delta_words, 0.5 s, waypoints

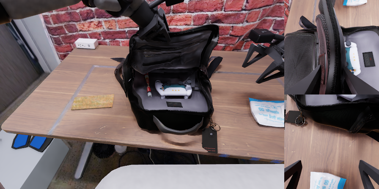R 362 277 376, -41 91 0, 1 1 100, 84. L 78 189 436, 71 67 19, -5 32 -95, 30. Base. Camera 484, 0 71 70, 100 0 0

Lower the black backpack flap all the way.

R right 0 tipaway 0 open 1 L right 6 down 14 near 25 tipaway 4 ccw 1 tipleft 2 open 6 B500500500
